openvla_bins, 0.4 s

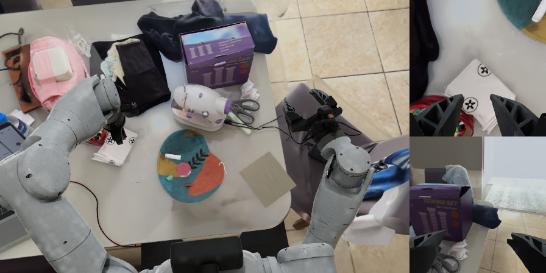R 270 -109 1087, -36 -76 54, 93 -34 13, 79. L -264 -16 1202, 3 33 94, 33 89 -32, 32. Camera 1214, -2 -32 -95

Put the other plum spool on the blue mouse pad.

128 128 128 128 128 128 255 100 108 135 127 126 122 107
